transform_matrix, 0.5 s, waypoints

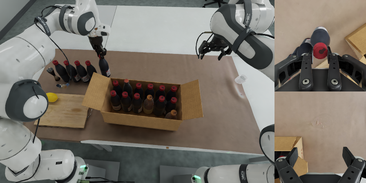R 550 -347 332, 0 -1 -100, -4 -100 1, 88. L 620 284 249, -3 3 -100, -66 -75 -1, 32. Camera -7 -3 871, 52 5 -85, 7 -100 -1
right matrix: 0.999 -0.043 0.003 0.550 -0.043 -0.999 -0.013 -0.347 0.004 0.013 -1.000 0.332; gripper: 0.088
left matrix: 0.747 -0.665 -0.026 0.620 -0.664 -0.747 0.033 0.284 -0.042 -0.007 -0.999 0.249; gripper: 0.032

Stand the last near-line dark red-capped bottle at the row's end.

left matrix: 0.755 -0.656 -0.004 0.612 -0.656 -0.755 0.005 0.304 -0.006 -0.001 -1.000 0.214; gripper: 0.000
